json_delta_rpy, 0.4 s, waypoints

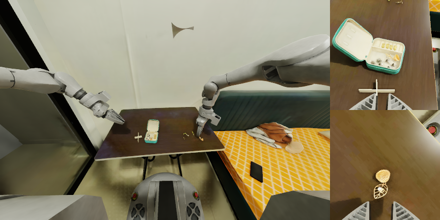R 395 -260 46, 1 1 -100, -76 65 0, 23. L 363 293 193, 11 -60 -79, -98 -17 0, 10. Base. Camera -119 22 580, 85 -2 -52, -2 -100 1

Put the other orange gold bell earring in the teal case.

{"right": {"position": {"x": -21.9, "y": -24.8, "z": -12.6}, "rotation": {"roll": -0.8, "pitch": 0.3, "yaw": -4.1}, "grip": 0.27}, "left": {"position": {"x": 0.1, "y": -0.1, "z": 0.1}}}
